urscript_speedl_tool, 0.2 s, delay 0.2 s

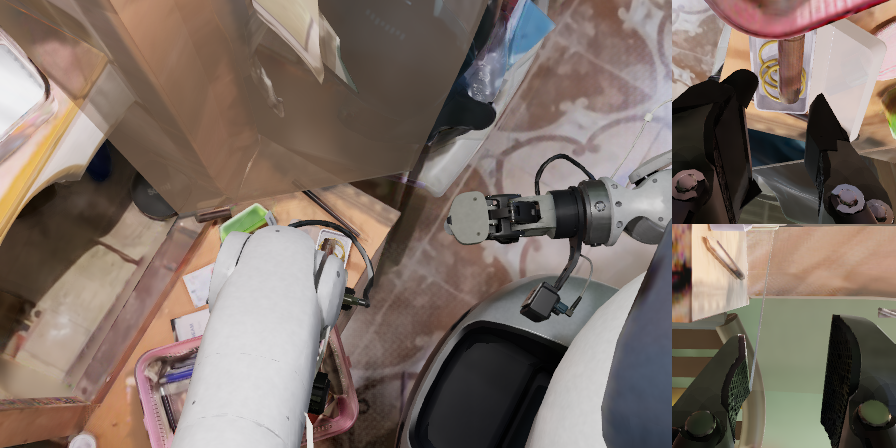R 138 1019 173, -100 4 -8, -4 -100 -1, 32. L -26 977 92, 10 99 8, -97 8 22, 19. Camera 1078, 0 99 17, 100 0 0

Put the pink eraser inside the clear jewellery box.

speedl(in_tool([0.000, 0.000, 0.000, 0.00, 0.00, 0.00]), a=5) # right
rq_move(185) # right
speedl(in_tool([0.068, 0.016, 0.122, 0.02, 0.03, 0.13]), a=5) # left
rq_move(216) # left
